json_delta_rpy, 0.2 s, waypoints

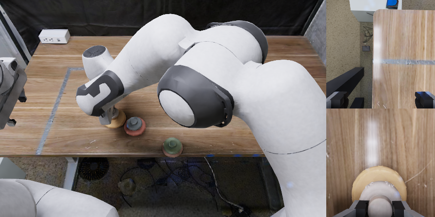R 464 246 62, 0 0 -100, 100 0 0, 26. L 342 487 224, 0 0 -100, 100 0 0, 77. Camera -98 54 781, 62 -1 -79, -2 -100 0

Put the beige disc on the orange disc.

{"right": {"position": {"x": 0.2, "y": 1.1, "z": -5.0}, "rotation": {"roll": 0.0, "pitch": 0.0, "yaw": -3.0}, "grip": 0.00}, "left": {"grip": 1.00}}
